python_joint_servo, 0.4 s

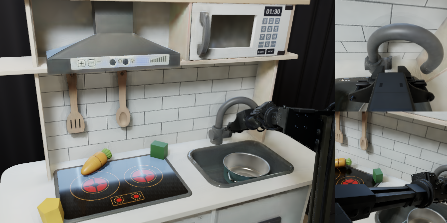R joints -28 14 9 48 17 -63, 425 -192 122, 82 -18 -54, -15 -98 10, 25. Camera -185 331 480, 83 -42 -38, -44 -90 4
arm.servo_j([-0.497, 0.248, 0.150, 0.838, 0.300, -1.099])
arm.gripper.move(0.025)

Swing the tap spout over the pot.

arm.servo_j([-0.505, 0.272, 0.108, 0.864, 0.319, -1.126])
arm.gripper.move(0.026)
